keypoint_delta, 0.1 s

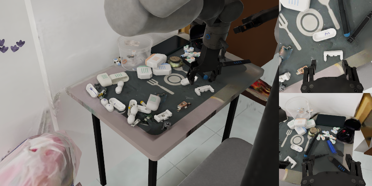R 316 417 892, -68 59 44, 55 2 83, 72. L 186 526 758, -5 98 20, 96 -1 27, 62. Camera 579, 0 61 79, 100 0 0

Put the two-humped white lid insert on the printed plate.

R500500500502500504498500496 L431497500494500491513499510
